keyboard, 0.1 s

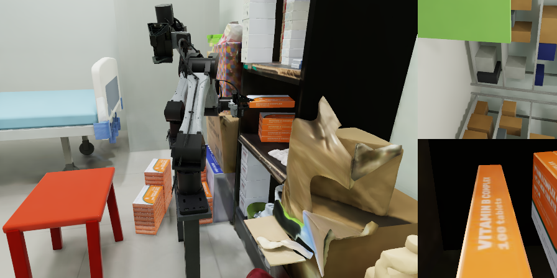R 183 227 1079, 100 -1 -1, 1 100 6, 20. L -162 11 857, -8 26 -96, -2 -97 -26, 78. Camera 913, 0 33 94, 100 0 0

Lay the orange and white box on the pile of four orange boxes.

R> d1 f2 w2 x20 L> x1
